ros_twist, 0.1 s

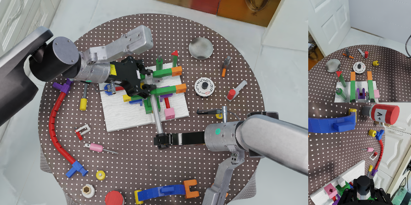R 351 -14 125, 6 72 -69, -19 69 70, 24. L 488 31 156, 17 -68 -71, -97 -26 2, 31. Camera 123 -6 1075, 32 2 -95, 6 -100 0

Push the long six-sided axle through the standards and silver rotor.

right_twist: {linear: {x: 0.034, y: 0.017, z: 0.009}, angular: {x: 0.01, y: 0.01, z: 0.04}}
right_gripper: {position: 0.000}
left_twist: {linear: {x: 0.001, y: 0.005, z: -0.010}, angular: {x: 0.00, y: 0.00, z: 0.00}}
left_gripper: {position: 0.000}
